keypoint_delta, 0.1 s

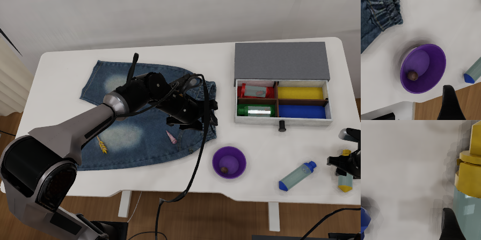R 368 833 188, 0 100 0, 96 0 -27, 35. L -23 658 293, 51 86 -3, 86 -51 4, 41. Camera 856, -13 90 42, 99 14 0

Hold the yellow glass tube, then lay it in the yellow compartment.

R500500500533500491467500510 L500500500504498500496502500
